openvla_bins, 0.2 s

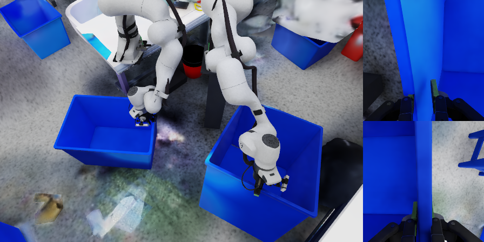R 367 344 1160, 4 78 62, -45 57 -69, 13. L -207 14 1665, 23 55 80, -97 5 24, 23. Camera 1802, -3 -52 -86

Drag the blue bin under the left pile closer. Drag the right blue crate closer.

128 128 128 128 128 128 1 128 128 128 128 128 128 0
